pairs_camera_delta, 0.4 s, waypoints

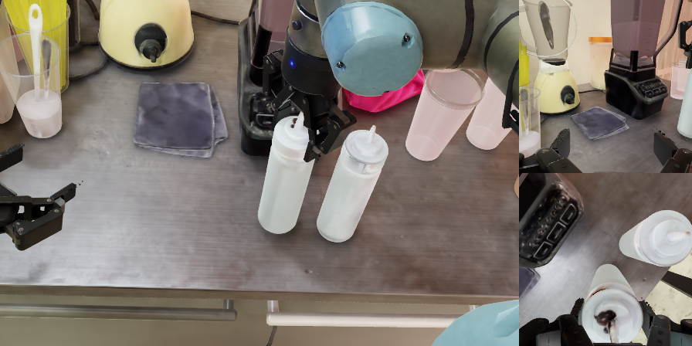R 47 -44 797, -12 61 78, 62 67 -42, 60. L -265 -3 772, 51 -44 74, 82 50 -26, 87. Camera 801, 12 -61 -79

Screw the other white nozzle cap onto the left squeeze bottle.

R: position x=+13 y=+7 z=+0 rotation rx=-0.5 ry=+2.5 rz=+3.3 grip=-40 | L: position x=+0 y=+0 z=+0 rotation rx=+0.0 ry=-0.1 rz=-0.1 grip=+1
